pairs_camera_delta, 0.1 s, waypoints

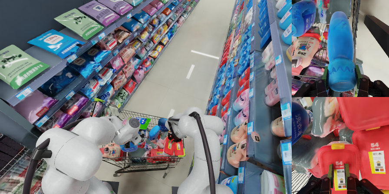R 236 418 1357, -30 70 65, 91 42 -3, 24. L -155 348 1109, -25 58 78, 8 81 -57, 54. Camera 2151, 2 -63 -78

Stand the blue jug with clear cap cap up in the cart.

R: position x=+12 y=-27 z=-28 rotation rx=-0.8 ry=-0.1 rz=-0.3 grip=-1 | L: position x=+0 y=-1 z=+0 rotation rx=+0.0 ry=-0.5 rz=+0.0 grip=-39
